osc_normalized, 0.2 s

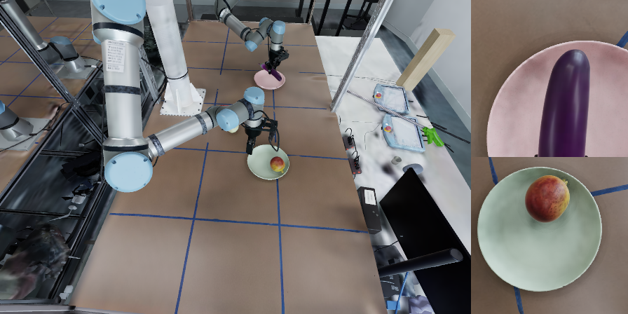R 451 -496 171, 0 0 -100, -19 -98 0, 87. L 590 281 68, 0 0 -100, -79 -61 0, 39. Camera 413 -1133 994, -4 57 -82, 100 6 0

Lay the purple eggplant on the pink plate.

[0.000, 0.000, 0.000, 0.000, 0.000, 0.000, -1.00, 0.005, 0.004, -0.029, 0.000, 0.000, 0.000, 1.00]
